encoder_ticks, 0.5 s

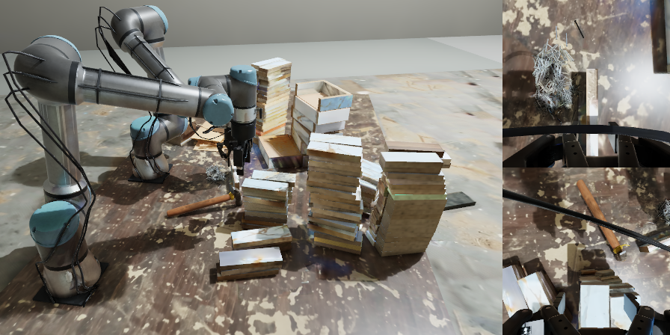R joints 112 -81 96 -104 -90 27, 453 18 224, 0 0 -100, 10 100 0, 79. L joints 65 -99 135 -126 -90 50, 375 276 89, 0 0 -100, 97 26 0, 44. Camera 613 -978 819, -12 85 -51, 99 14 0
3324,1122,3137,863,1022,2361,79,2787,926,3582,615,1024,2614,44

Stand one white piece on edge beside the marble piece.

3328,1138,3171,814,1022,2365,79,2872,956,3525,655,939,2551,44
